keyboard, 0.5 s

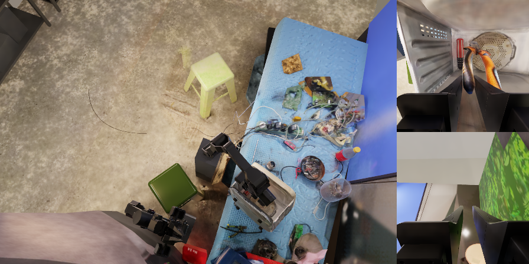R -63 1057 -83, 64 -73 -26, -37 1 -93, 15. L 264 1375 111, 7 99 -8, 70 -11 -70, 15. Camera 1578, 0 96 29, 100 0 0

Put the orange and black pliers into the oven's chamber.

L> d2 f11 s4 i1 j1 x4
